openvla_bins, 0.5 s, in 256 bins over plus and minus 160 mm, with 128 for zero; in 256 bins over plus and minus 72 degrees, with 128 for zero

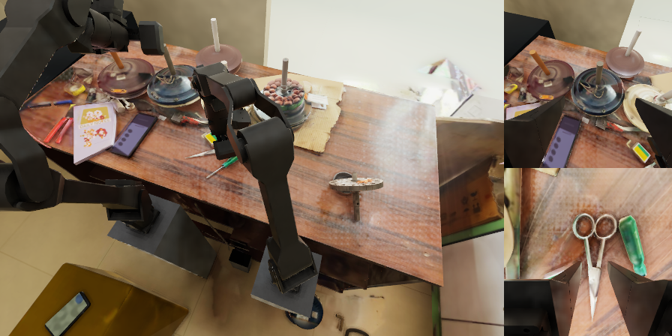R -89 -73 708, 0 50 87, 28 83 -48, 32. L -285 -298 557, 1 -31 95, 100 2 -1, 86. Camera 605, 0 -50 -87

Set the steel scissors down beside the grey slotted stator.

129 134 137 128 128 128 0 128 128 128 128 128 128 255
